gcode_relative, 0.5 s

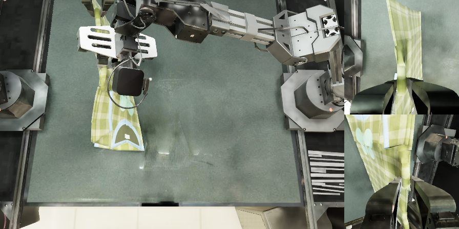R -13 124 310, -8 50 -86, -14 85 50, 10. L 126 152 307, -4 20 -98, 17 -97 -20, 12. Camera -285 -24 862, 28 0 -96, 0 -100 0

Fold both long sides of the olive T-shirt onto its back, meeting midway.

T1 G91 G1 X5.6 Y-35.8 Z-0.8 A-9.1 B-1.4 C0.1 S0.0
T2 G91 G1 X6.3 Y-36.1 Z-1.4 A-1.1 B-0.3 C0.2 S0.0
